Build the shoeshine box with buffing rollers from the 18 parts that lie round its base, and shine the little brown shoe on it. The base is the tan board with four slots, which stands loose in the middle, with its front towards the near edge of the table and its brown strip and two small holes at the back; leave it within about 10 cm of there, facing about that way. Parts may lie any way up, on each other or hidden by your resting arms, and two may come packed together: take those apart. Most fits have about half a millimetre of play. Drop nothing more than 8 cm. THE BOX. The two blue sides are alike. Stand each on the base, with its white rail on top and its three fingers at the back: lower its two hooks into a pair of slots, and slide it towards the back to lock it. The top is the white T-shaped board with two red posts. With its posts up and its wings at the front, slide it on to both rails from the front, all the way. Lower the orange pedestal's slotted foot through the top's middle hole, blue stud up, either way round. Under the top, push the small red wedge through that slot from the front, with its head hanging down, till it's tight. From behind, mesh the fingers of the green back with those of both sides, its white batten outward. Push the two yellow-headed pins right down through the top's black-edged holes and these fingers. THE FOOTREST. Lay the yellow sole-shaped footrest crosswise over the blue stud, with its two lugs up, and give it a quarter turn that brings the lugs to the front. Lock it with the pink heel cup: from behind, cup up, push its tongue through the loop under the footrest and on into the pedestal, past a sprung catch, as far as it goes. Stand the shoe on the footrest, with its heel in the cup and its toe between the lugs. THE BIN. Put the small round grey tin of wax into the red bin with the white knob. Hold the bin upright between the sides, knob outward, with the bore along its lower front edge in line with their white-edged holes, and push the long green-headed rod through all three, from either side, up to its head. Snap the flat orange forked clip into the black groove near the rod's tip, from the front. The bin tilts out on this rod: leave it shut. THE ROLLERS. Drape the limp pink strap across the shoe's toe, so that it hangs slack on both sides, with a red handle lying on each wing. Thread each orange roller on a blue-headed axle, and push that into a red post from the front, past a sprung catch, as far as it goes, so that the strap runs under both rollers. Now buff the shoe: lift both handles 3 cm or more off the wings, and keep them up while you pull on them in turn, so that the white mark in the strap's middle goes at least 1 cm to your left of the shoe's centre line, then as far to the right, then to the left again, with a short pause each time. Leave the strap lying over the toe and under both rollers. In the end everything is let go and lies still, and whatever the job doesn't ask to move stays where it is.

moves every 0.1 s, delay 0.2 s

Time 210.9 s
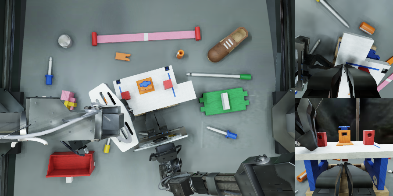C586 R503661259473496596404494472000 L487653252515598511552501414000

L476533503499498513500
L477532503499499512500
L476532503499498512500
L476532503499498512500
L476532503499498512500
L477532503499498512500
L477532503499498512500
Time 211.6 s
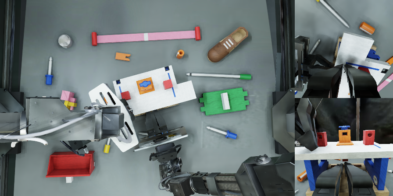C586 R503661259472496596404494472000 L487653252515598511552501414000

L476532503499498512500
L476532503499498512500
R501493503502501501500 L476532503499498512500
R502488506503502501500 L477532503499499512500
R501489509502502501500 L476533503499499513500
R499495512 L477532503499498512500
R498498512 L477532503499498512500
R497498514 L477532503499498512500
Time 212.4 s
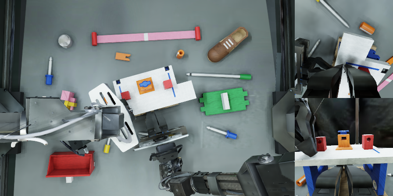C586 R503658260473495596404494473000 L487653252515598511552501414000

R499497515 L477532503499499512500
R501494517502503501500 L476532503499498512500
R502494520502504502500 L477532503499498512500
R503493522502506502500 L477532504499498512500
R504493526501507502500 L477532503499499512500
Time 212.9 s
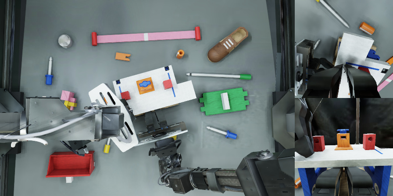C586 R502659262473495596404495473000 L487653252515598511552501414000

R505493529502507502500 L477532503499499512500
R506493533502508502500 L477532503499498512500
R507493536502509502500 L477532503499498512500
R508493538502510502500 L478531502499498512500
R507492536502509502500 L474539502498498514500
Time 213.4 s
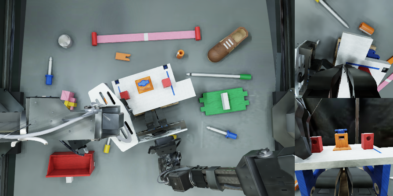C586 R503659265475495597403495475000 L486653253515598511552502414000

R505492524502506502500 L477533500498498512500
R503492517502505502500 L480530500499499511500
R503492517502505502500 L480530501499499511500
R503493517501504502500 L480530500499499510500
R503492516501504503500 L480530500499499511500
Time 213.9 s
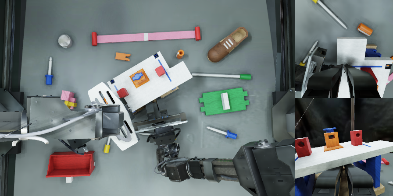C586 R504659270479494598402495479000 L486654253513598511552503415000

R503493516501504503500 L481530500499499510500
R502492516501504503500 L480530500499499510500
R502492515501504503500 L480530501499499510500
R502492515501504503500 L480529501499499510500
R500496506501501501500 L480530501499499511500
R499500496500499499500 L480530500499499511500
R498504495 L481529500499499510500
R498506495 L481529500499499510500
R498508495 L481529501499499510500
R499510495 L480530501499499511500
R500511491 L480530501499499510500
R501511488 L481529500499499510500
R503509478 L480530501499499511500
R504508471 L480530501499499510500
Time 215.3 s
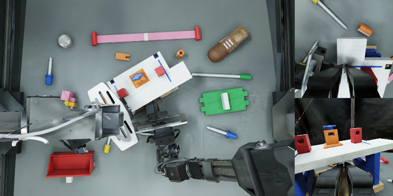C586 R504660269480495598402496480000 L486654253513599511552503415000

R505507465 L481529500499499510500
R506508464 L480530501499499510500
R506507468 L481530500499499510500
R506507471 L481530500499499510500
R504507482 L480530501499499511500
